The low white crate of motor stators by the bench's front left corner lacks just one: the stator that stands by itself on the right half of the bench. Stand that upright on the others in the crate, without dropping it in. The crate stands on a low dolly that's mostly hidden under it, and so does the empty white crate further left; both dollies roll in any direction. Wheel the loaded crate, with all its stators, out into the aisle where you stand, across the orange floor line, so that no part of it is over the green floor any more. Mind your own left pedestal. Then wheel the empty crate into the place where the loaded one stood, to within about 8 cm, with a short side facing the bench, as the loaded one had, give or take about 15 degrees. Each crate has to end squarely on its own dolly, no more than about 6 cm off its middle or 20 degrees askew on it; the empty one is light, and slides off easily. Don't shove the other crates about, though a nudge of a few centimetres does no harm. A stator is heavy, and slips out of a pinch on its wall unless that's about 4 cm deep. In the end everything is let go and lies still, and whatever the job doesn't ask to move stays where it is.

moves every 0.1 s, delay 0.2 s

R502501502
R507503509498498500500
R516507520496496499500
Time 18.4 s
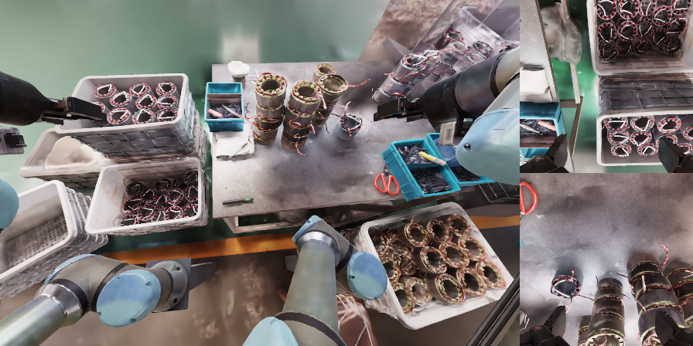C564 R593583329499588548400501497087 L406583320495587548400500490088

R524512531493494498500
R530520541492493497500
R533528550490491497500
R535539559489489497500
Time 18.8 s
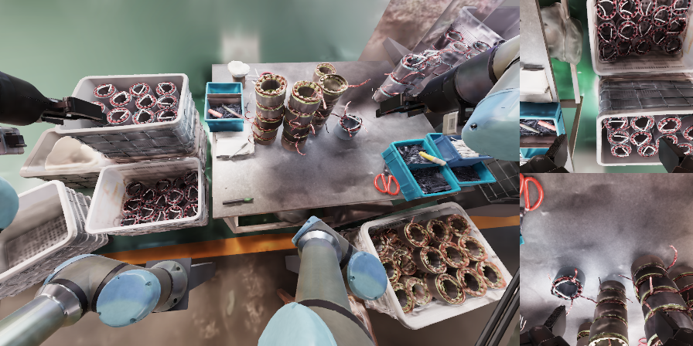C564 R601587338498591542400502490087 L406583320495587548400500490088

R535549565488488497500
R533561569488487497500
R529571570487487497500
R523580568487486496500
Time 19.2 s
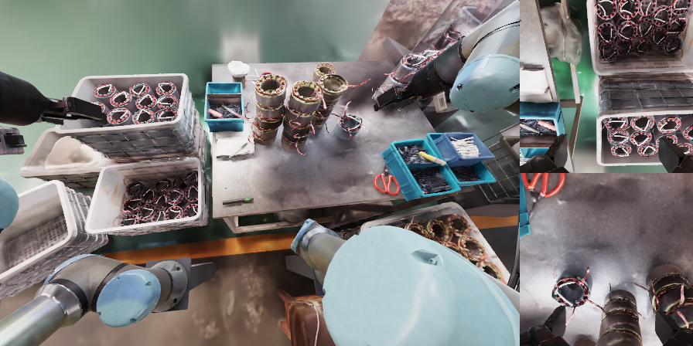C564 R613603360496596528403503476087 L406583320495587548400500490088

R517586564487486496500
R511589558489486496500
R507587550489488497500
R502581541491489497500
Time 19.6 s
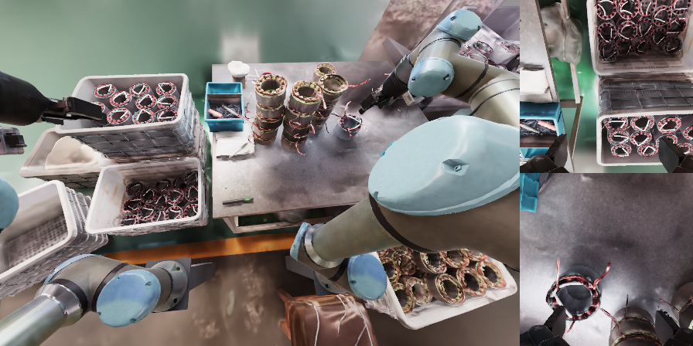C564 R621633384497599512409502459087 L406583320495587548400500490088

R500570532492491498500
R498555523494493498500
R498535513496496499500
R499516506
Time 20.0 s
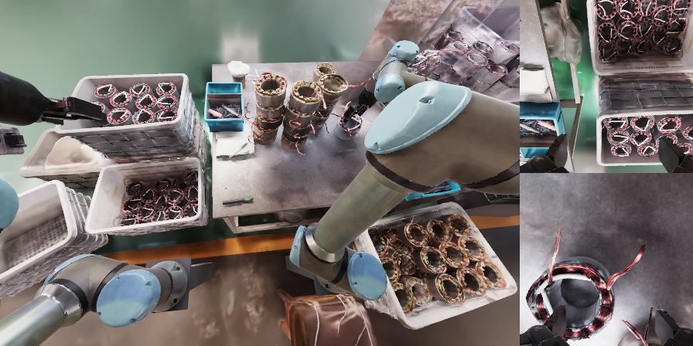C564 R621661397500600501415500448087 L406583320495587548400500490088

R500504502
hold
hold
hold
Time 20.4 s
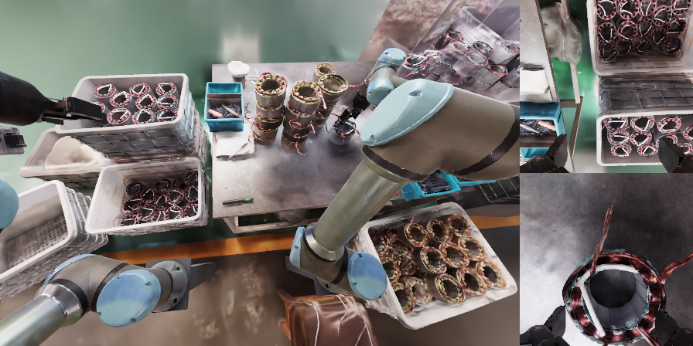C564 R621663398500600500415500447087 L406583320495587548400500490088

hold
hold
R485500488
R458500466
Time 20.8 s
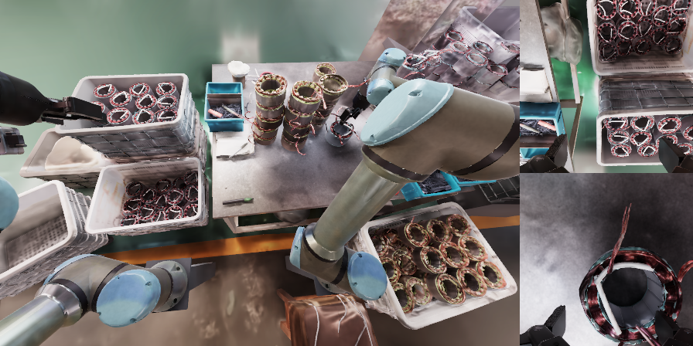C564 R621663398500600500415500447087 L406583320495587548400500490088

R447500455
R465499470
R490499491
hold
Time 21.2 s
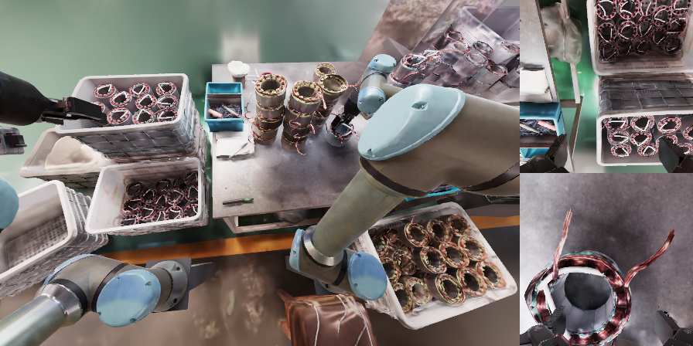C564 R607663386500600500415500447087 L406583320495587548400500490088

hold
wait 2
R500502499500500500487
R500504499500499500487
R500506499500499500474
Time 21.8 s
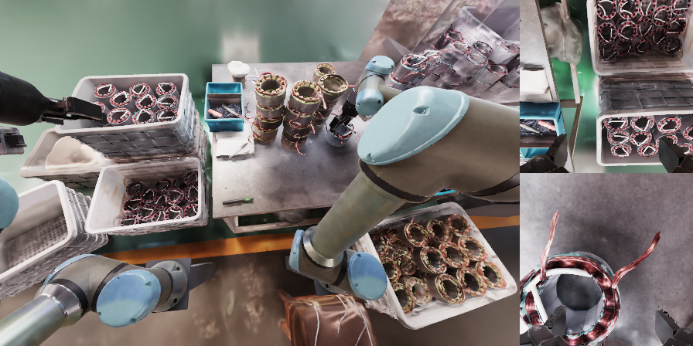C564 R607663386500600500415500447087 L406583320495587548400500490088

R500506499500499500486
R500506499500500500474
R501506499500499500486
R501506500500499500487
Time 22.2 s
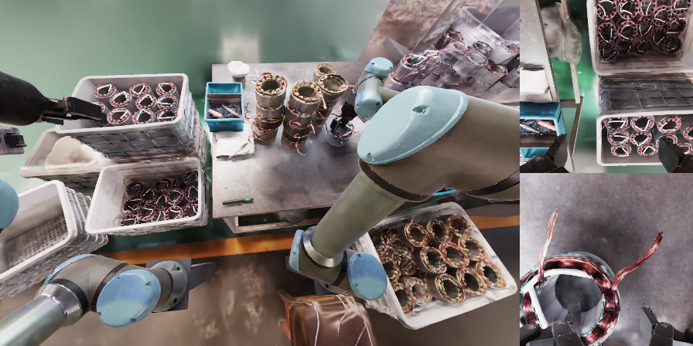C564 R607665386500600500416500446061 L406583320495587548400500490088

R501506499
R500506499
R500506499
R500504500
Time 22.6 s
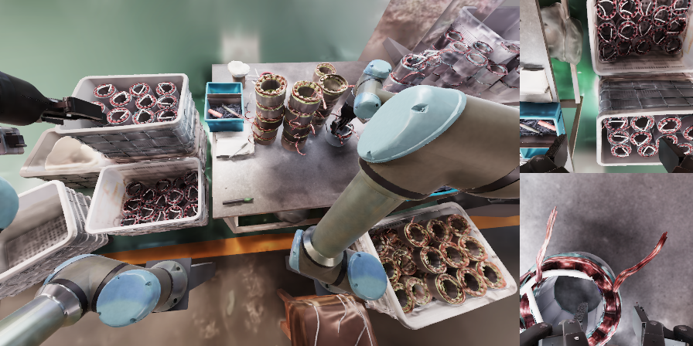C564 R607667386500600500416500445048 L406583320495587548400500490088

R500504500
R500504499
R500503499
R500503499
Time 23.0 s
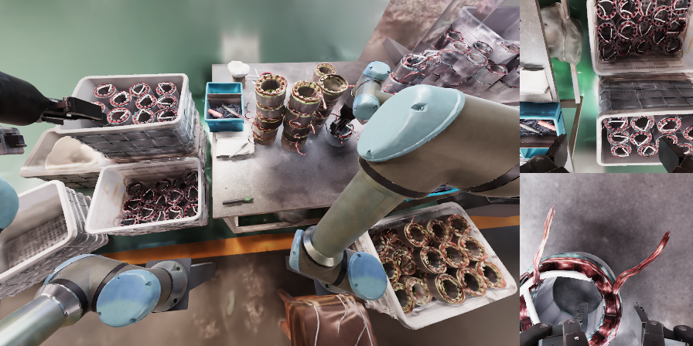C564 R607668386500600500416500445048 L406583320495587548400500490088

R500503500
R500503500
R500503500
R500503499
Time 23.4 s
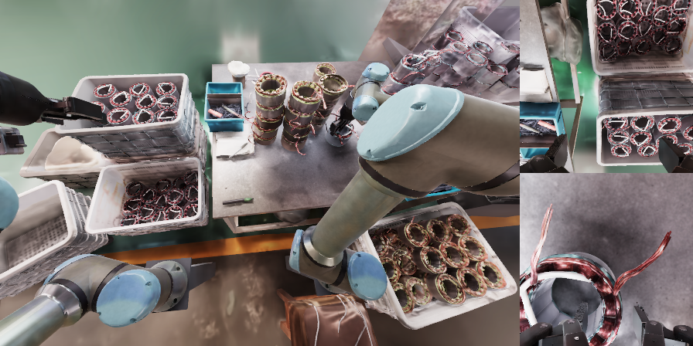C564 R607669386500600500416500445048 L406583320495587548400500490088

R500504499
R500504499
R500503500
R500503500
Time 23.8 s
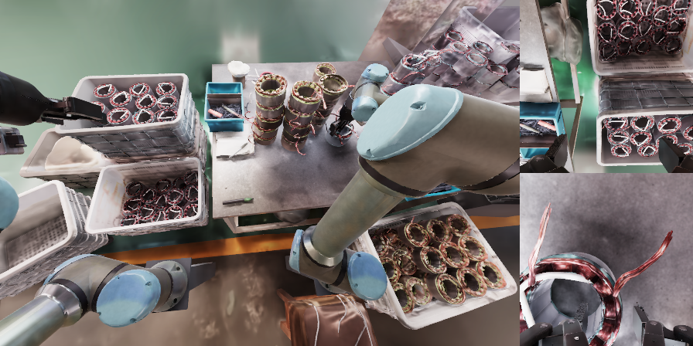C564 R607670386500600500416500445048 L406583320495587548400500490088

R500503500
R500504500
R500504499
R500503499
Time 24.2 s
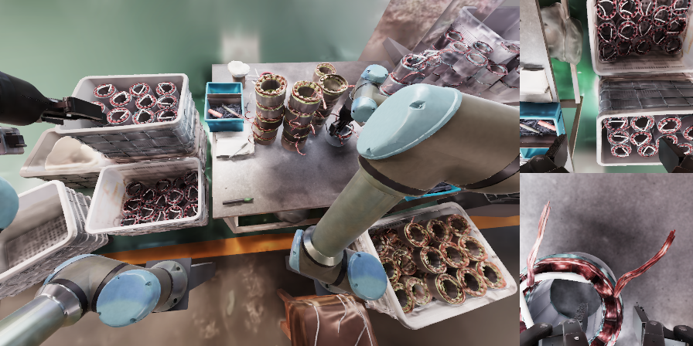C564 R607671386500600500416500445048 L406583320495587548400500490088

hold
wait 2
R500504500
R500508500
R500513500
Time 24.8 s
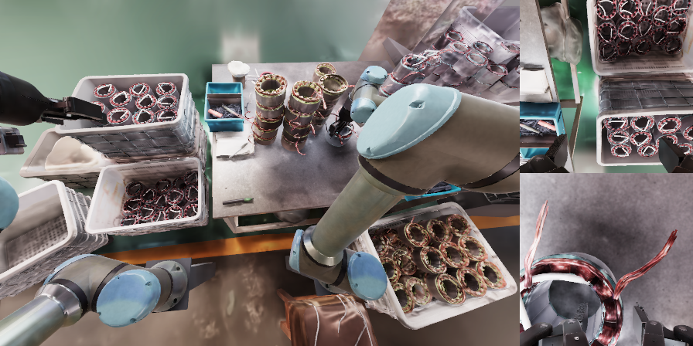C564 R607672386500600500416500445048 L406583320495587548400500490088

R500514500
R500515500
R500515500
R500515499
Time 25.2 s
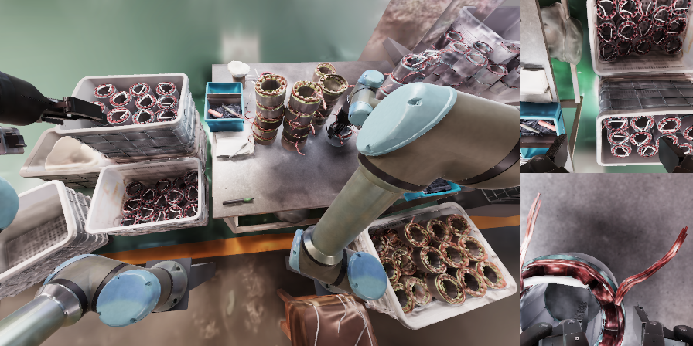C564 R607676386500600500416500445048 L406583320495587548400500490088

R500514499
R500511500
R500508500
R500504500500500500460
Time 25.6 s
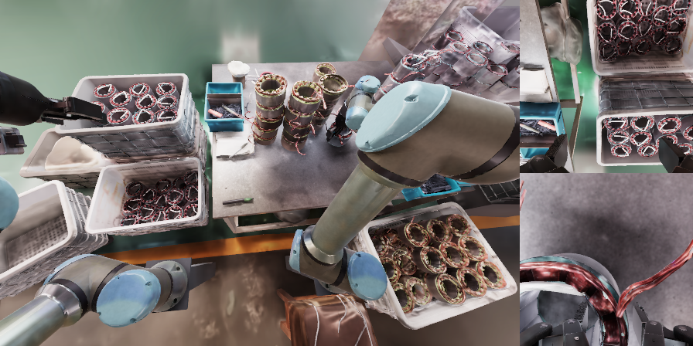C564 R607681386500600500416500445048 L406583320495587548400500490088

R500502500500500500460
R500500500500500500460
R500500500500500500467
R500499500500500500476
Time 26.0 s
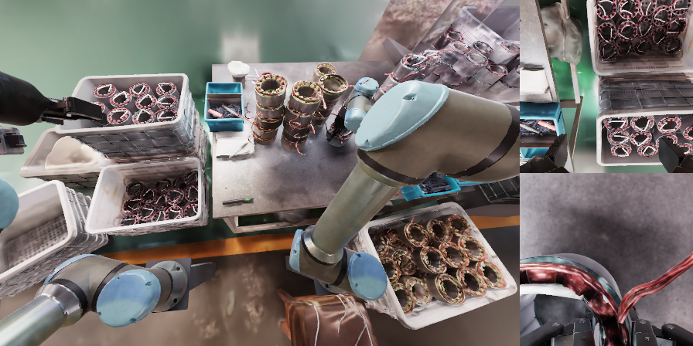C564 R607682386500600500416500445023 L406583320495587548400500490088

R500499500500500500476
R500499500500500500476
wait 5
R500498501
R500496501
R500495501
R501493501
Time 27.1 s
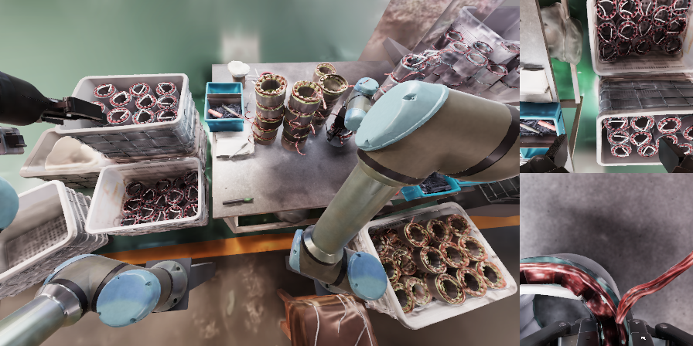C564 R607682386500600499416499445023 L406583320495587548400500490088

R501492502
R501489503
R501487503
R501481501
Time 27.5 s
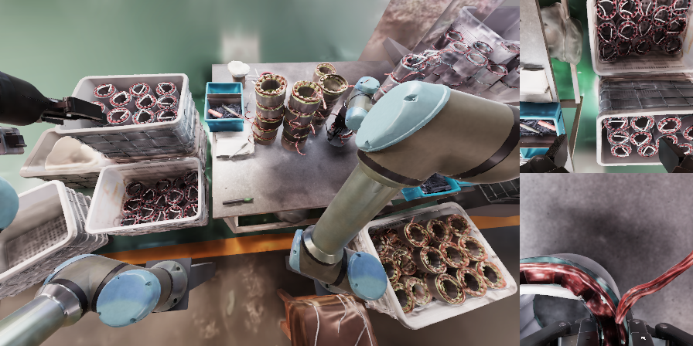C564 R607681385499600499416499445023 L406583320495587548400500490088

R501476498
R501471490501497499490
R502469483501495499490
R502469471501491500490
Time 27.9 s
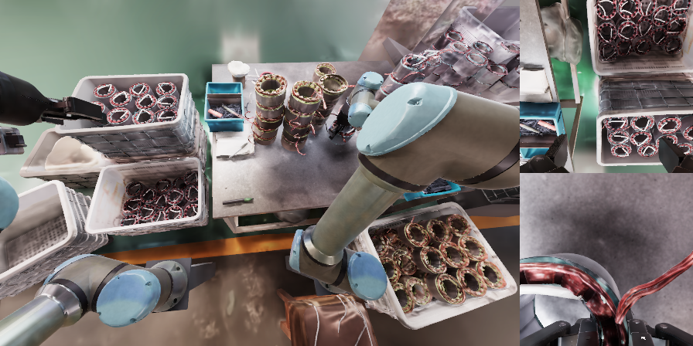C564 R607674384499600499417499445023 L406583320495587548400500490088

R502470464501490500490
R502469458501488500490
R502467457501488499490
R503466455501488500490
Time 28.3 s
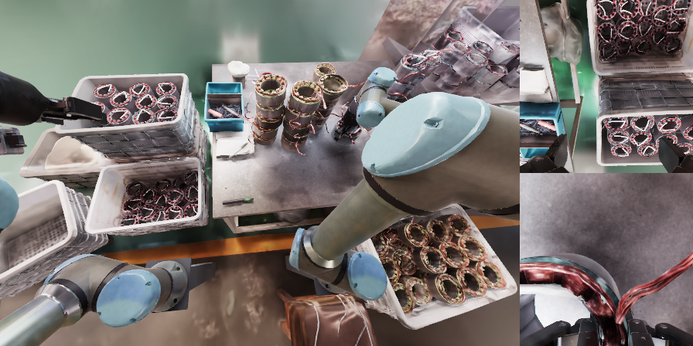C564 R607663372499600499424499435023 L406583320495587548400500490088

R502467455501488500490
R502467455501488500490
R501467455501487499490
R502467455501488499490
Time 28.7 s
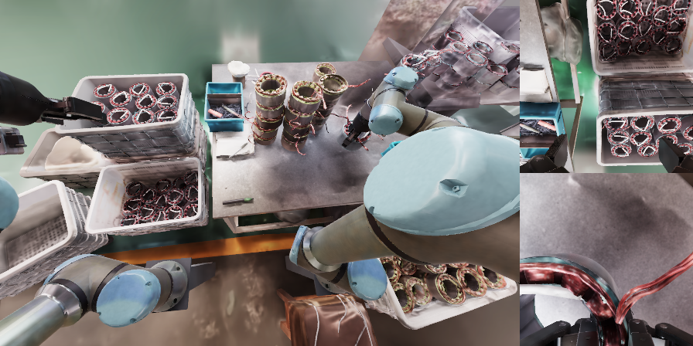C564 R607652355499600499435499424023 L406583320495587548400500490088

R502467455500488500490
R503467455500488500490
R502467455500487500490
R502469456501488499490
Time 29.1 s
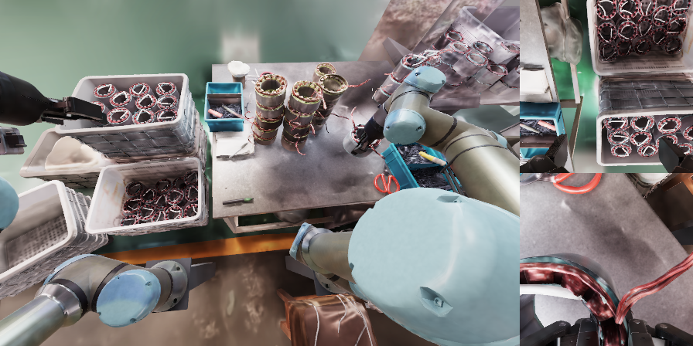C564 R608640338499600499447499415023 L406583320495587548400500490088

R502469457501488500490
R502472461501489500490
R501474465501490500490
R501480473501492499490
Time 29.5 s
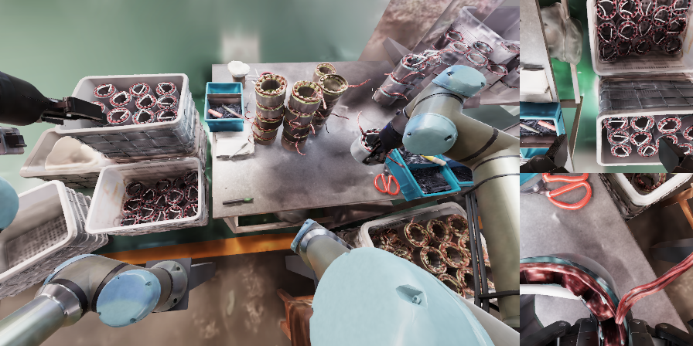C564 R608629322499600499461499408023 L406583320495587548400500490088

R501482476501494499490
R502487483500495500490
R501489486500496500490
R501494494
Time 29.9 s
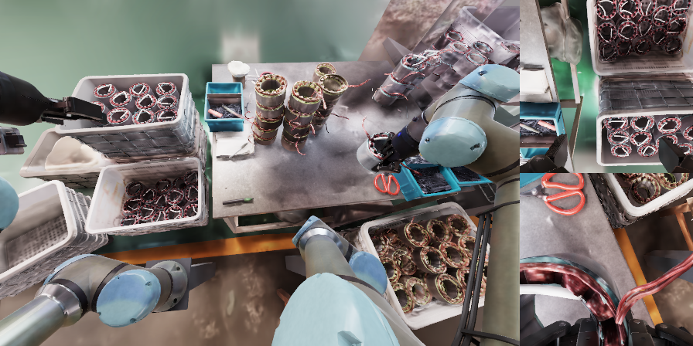C564 R608623312500600500469499405023 L406583320495587548400500490088

R501496498
R502498501
R502499502
R501499502
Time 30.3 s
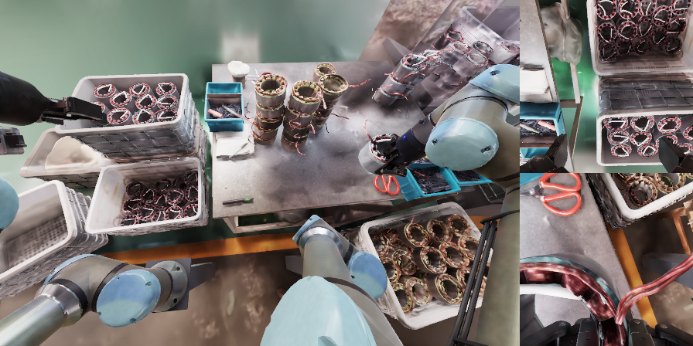C564 R608622310500600499471499404023 L406583320495587548400500490088

R501499502
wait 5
R499501501
R495505505500501500490
R488511511500503500490
R480519516500504500490
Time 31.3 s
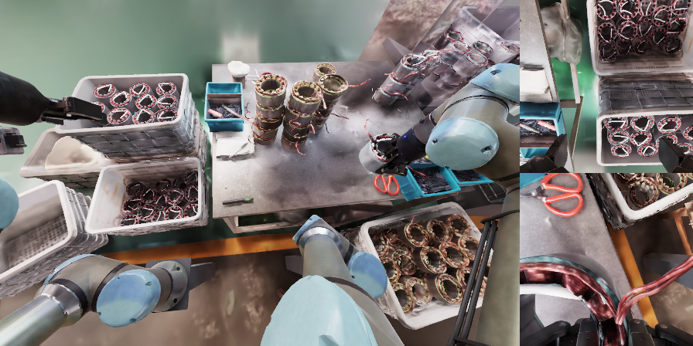C564 R608622311500600500471500404023 L406583320495587548400500490088

R473525519500505500490
R466530522500506500490
R459534523499507501490
R451538522499508501490
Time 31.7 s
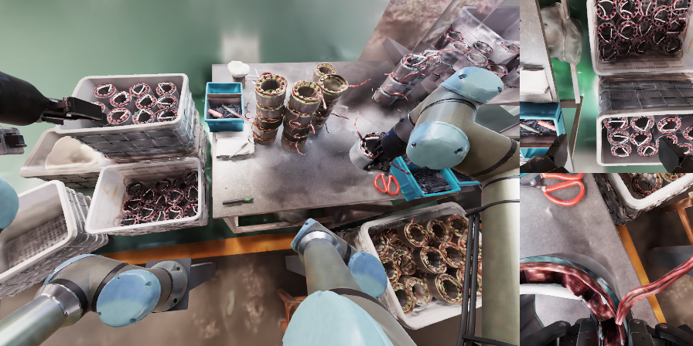C564 R599629318500600500465501406023 L406583320495587548400500490088

R444542518499508500490
R437544514500508500490
R433545508500508500490
R430545501500509500490
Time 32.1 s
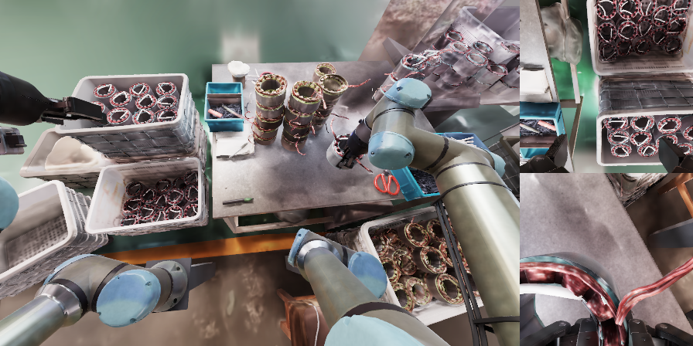C564 R580643326500600500456500410023 L406583320495587548400500490088

R429546493499509500490
R430545486499509500490
R434543480499508500490
R438539474500508500490
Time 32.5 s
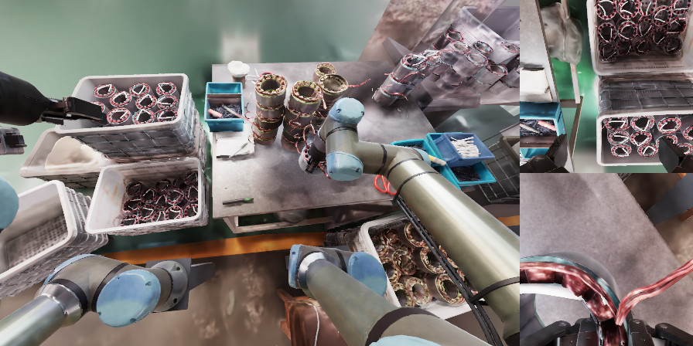C564 R552661325500600500445500417023 L406583320495587548400500490088

R444536471500508500490
R452532470499507500490
R460528471499506499490
R469523474499504499490
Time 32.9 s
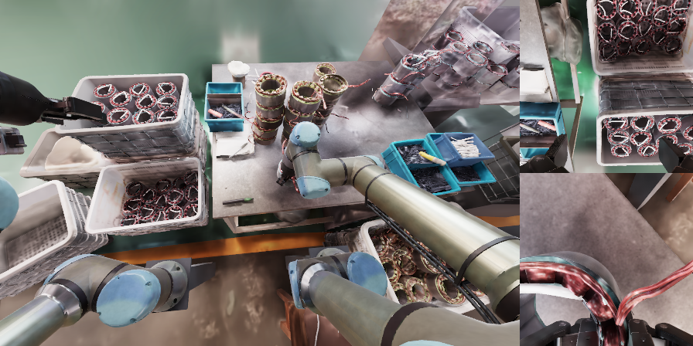C564 R534672317499600500438500422023 L406583320495587548400500490088

R478517479500503499490
R488511486
R495505492
R500503496
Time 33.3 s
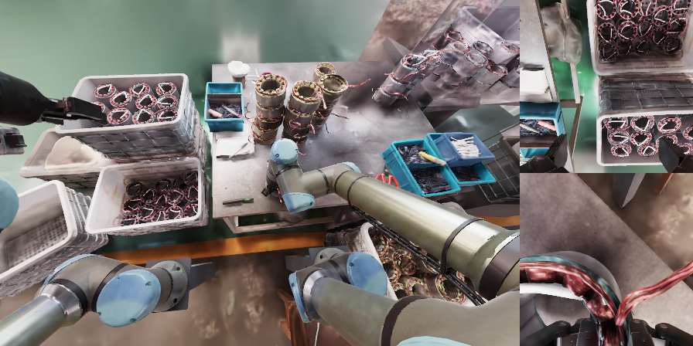C564 R524678310500600500435500424023 L406583320495587548400500490088

R501501498
R502501499
R502501498
R502501498
R501501498
hold
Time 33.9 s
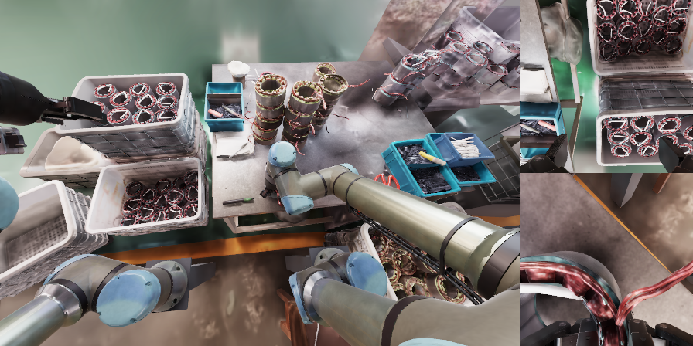C564 R524678310500600500435500424023 L406583320495587548400500490088

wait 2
R500501500
R500502500
R500503500
R500504500
R500503500
R500502500
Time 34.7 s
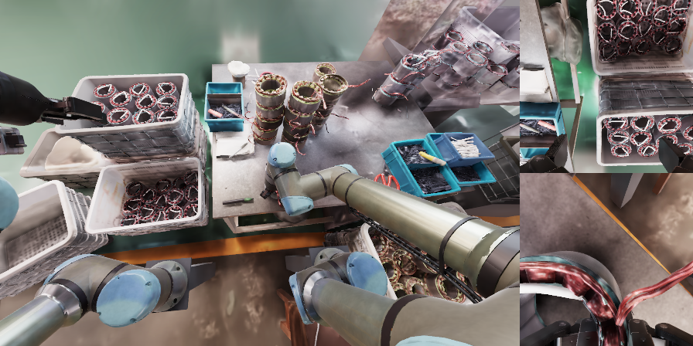C564 R525679309500600500435500424023 L406583320495587548400500490088

R500502501
R499503501
R500503500
R500502500
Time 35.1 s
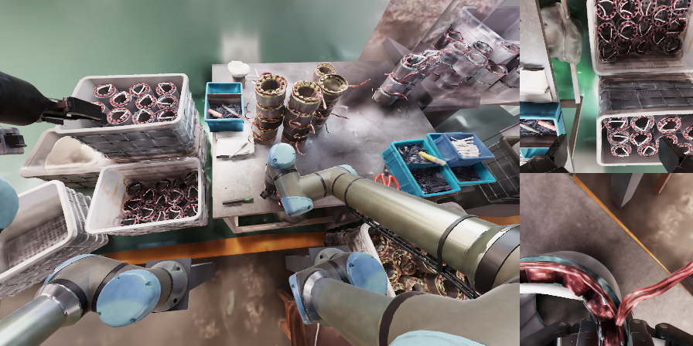C564 R524680309500600500435500424023 L406583320495587548400500490088

R500502500
R500502501
R500503501
R500503500
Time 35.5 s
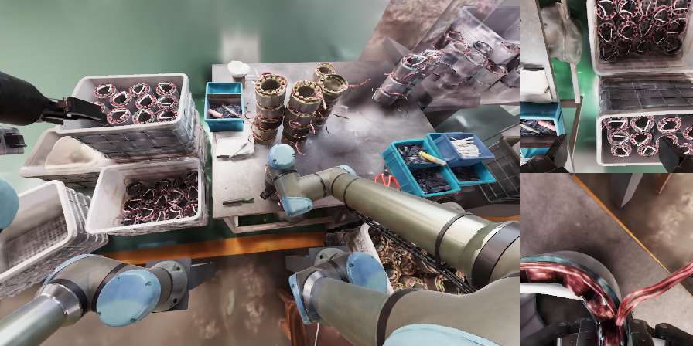C564 R524681309500600500435500424023 L406583320495587548400500490088

R500502500
R500502500
R500500500
hold
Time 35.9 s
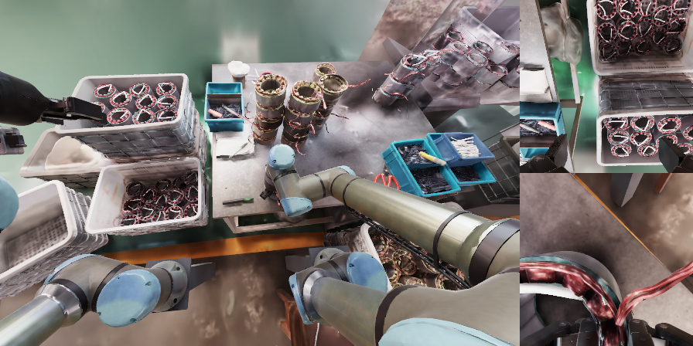C564 R524681310500600500435500424023 L406583320495587548400500490088

hold
hold
R500500500500500500525
R500500500500500500525
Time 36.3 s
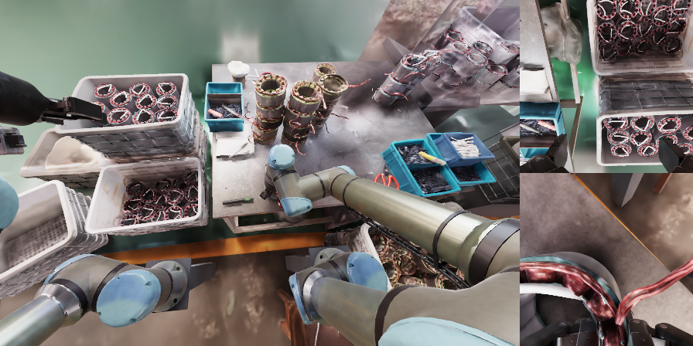C564 R524681309500600500435500424023 L406583320495587548400500490088

R500500500500500500525
R500501499500500500518
R500501499500500500506
hold
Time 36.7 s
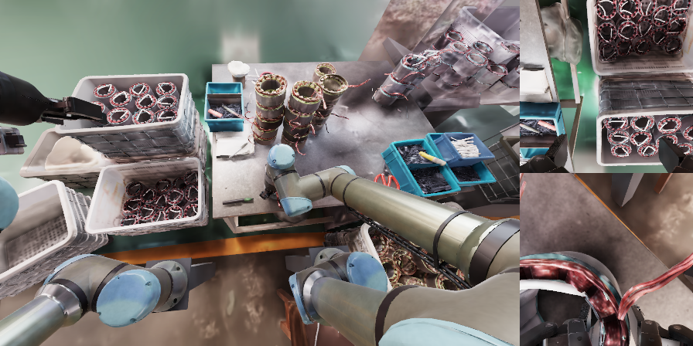C564 R524681310500600500435501424048 L406583320495587548400500490088

hold
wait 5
R500491500
R500482500
R500465501
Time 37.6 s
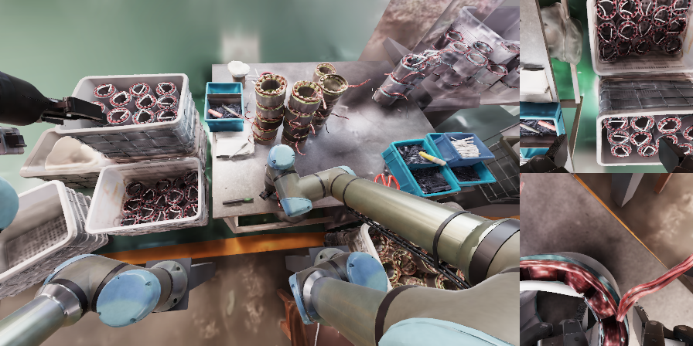C564 R524681309500600500435500424048 L406583320495587548400500490088

R500457501
R510446504
R520443505
R537446510
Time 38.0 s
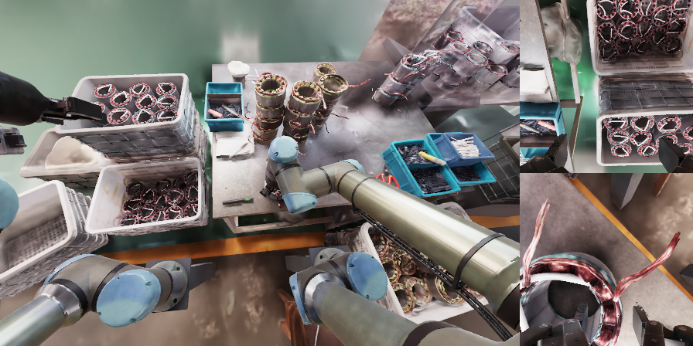C564 R525667309500600500435500424048 L406583320495587548400500490088

R545453511
R552458513
R552458513
R553457513
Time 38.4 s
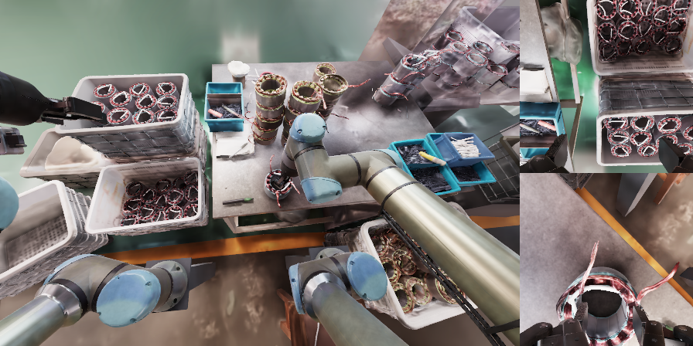C564 R542648313500600500435500424048 L406583320495587548400500490088

R553458512
R551459512
R548462511
R530476507
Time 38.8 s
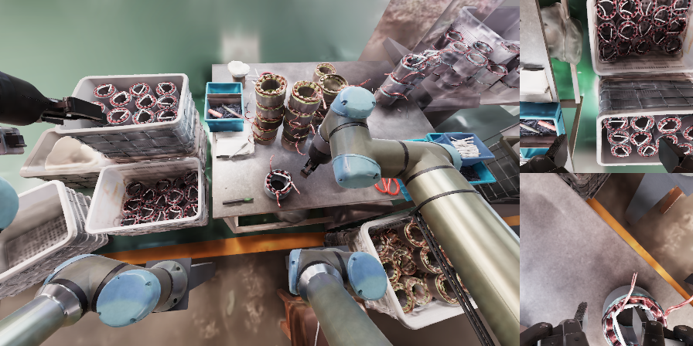C564 R559635317500600500435500424048 L406583320495587548400500490088

R513489503
hold
hold
hold
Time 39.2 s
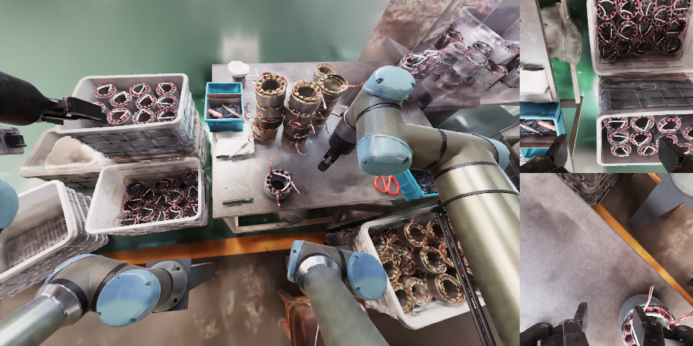C564 R566629318500600500435500424048 L406583320495587548400500490088

L502501502
L508504506499499498500
L517510512498498496500
L527516519497496494500
L537521524496495493500
L547526527494493492500
L556532527493492491500
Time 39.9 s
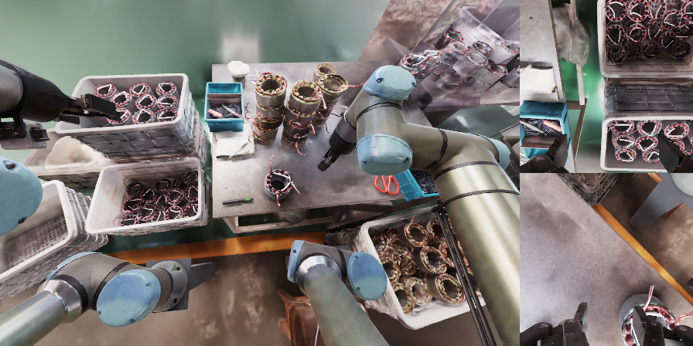C564 R566629318500600500435500424048 L414587325499589546401506486088

L564536527492491491500
L571540524491491491500
L578545520489490491500
L583548514489488492500
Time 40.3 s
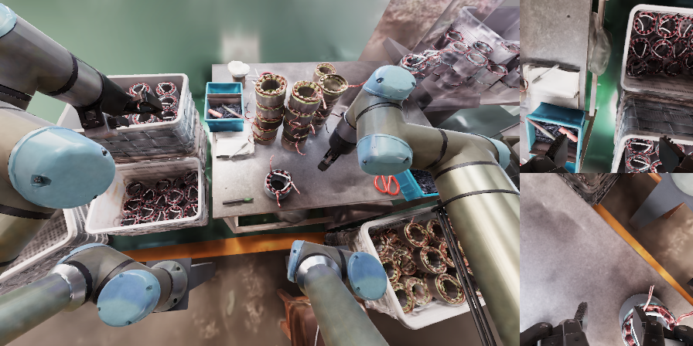C564 R566629318500600500435500424048 L440602335505593535405515473088

L585552507489487493500
L587555500489487495500
L586557492488487496500
L585558485488486497500
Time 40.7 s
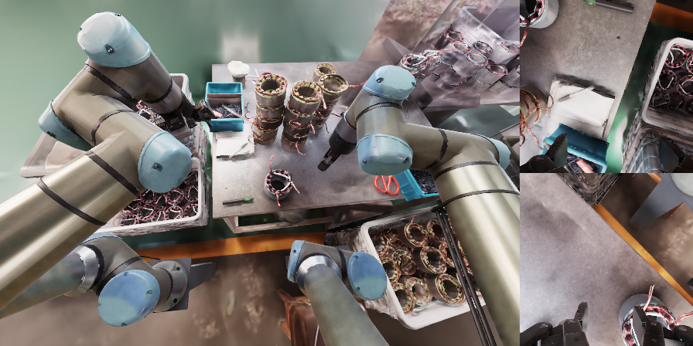C564 R566629318500600500435500424048 L470620337508597523412518456088

L580558478489486499500
L575557473490487500500
L569554468491488501500
L562551466491488502500
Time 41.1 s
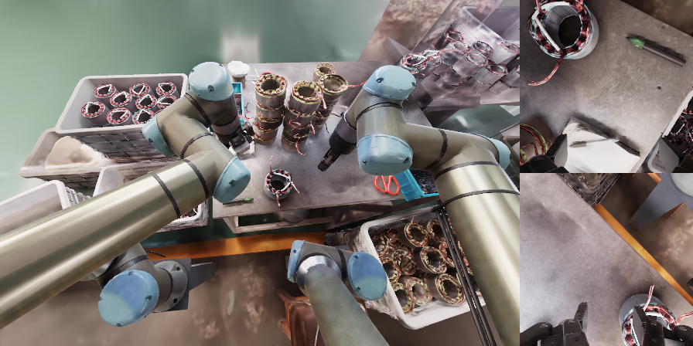C564 R566629318500600500435501424048 L496638330507599513420513442088

L553548465492488503500
L545543466494490503500
L537536469496491503500
L528530473496493503500
